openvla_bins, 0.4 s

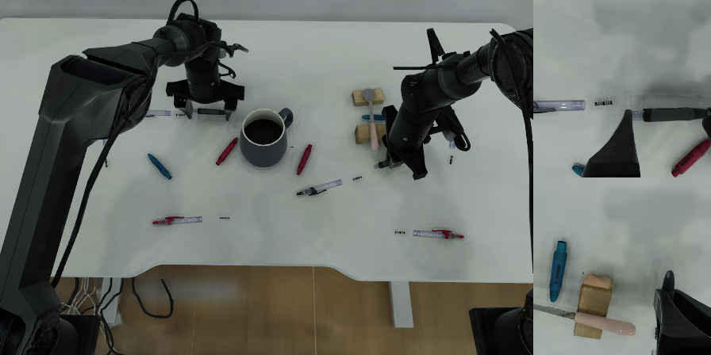R 244 -34 889, 1 43 90, 29 86 -42, 10. L -115 -133 939, -1 43 90, 100 6 -1, 70. Camera 826, 0 -42 -91

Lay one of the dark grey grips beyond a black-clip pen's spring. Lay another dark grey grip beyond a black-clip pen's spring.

128 136 140 131 128 127 0 128 135 141 128 128 128 151
